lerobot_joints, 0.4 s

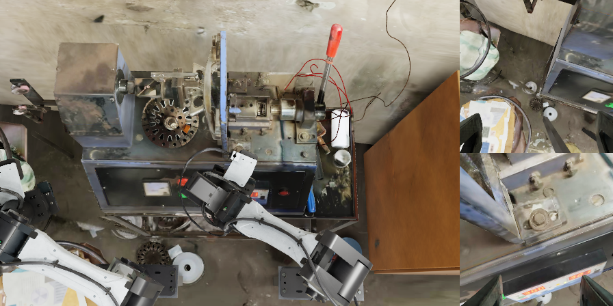R joints 57 91 56 -36 35 74, 260 -7 92, 63 -9 -78, -33 -93 -16, 57. L joints 63 69 84 -81 23 38, 170 413 280, 53 16 -84, 33 -95 3, 84. Camera 6 -4 1342, 24 0 -97, 2 -100 0
{"right_j1.pos": 57.0, "right_j2.pos": 91.1, "right_j3.pos": 55.9, "right_j4.pos": -35.8, "right_j5.pos": 34.8, "right_j6.pos": 73.6, "right_grip.pos": 58, "left_j1.pos": 62.8, "left_j2.pos": 68.9, "left_j3.pos": 84.0, "left_j4.pos": -80.7, "left_j5.pos": 23.4, "left_j6.pos": 38.1, "left_grip.pos": 85}

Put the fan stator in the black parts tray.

{"right_j1.pos": 66.8, "right_j2.pos": 118.0, "right_j3.pos": 92.8, "right_j4.pos": -52.8, "right_j5.pos": 54.1, "right_j6.pos": 98.7, "right_grip.pos": 57, "left_j1.pos": 63.5, "left_j2.pos": 69.1, "left_j3.pos": 84.3, "left_j4.pos": -79.8, "left_j5.pos": 23.5, "left_j6.pos": 38.1, "left_grip.pos": 86}
